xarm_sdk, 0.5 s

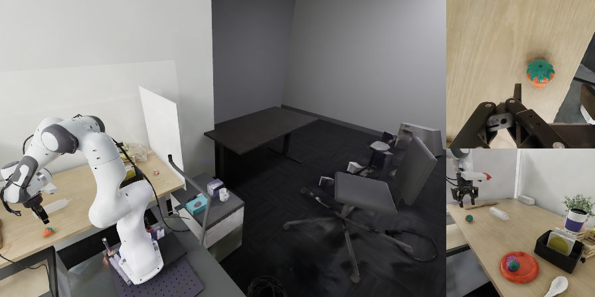R 434 327 107, -1 -2 -100, -96 -29 1, 68. Camera -762 91 958, 68 -56 -48, -64 -77 0
arm.set_servo_cartesian([433.6, 326.9, 107.2, 179.5, -0.8, -73.3])
arm.set_gripper_position(656)

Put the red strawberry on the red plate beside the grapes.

arm.set_servo_cartesian([436.3, 329.9, 46.6, 179.9, 0.1, -73.3])
arm.set_gripper_position(653)
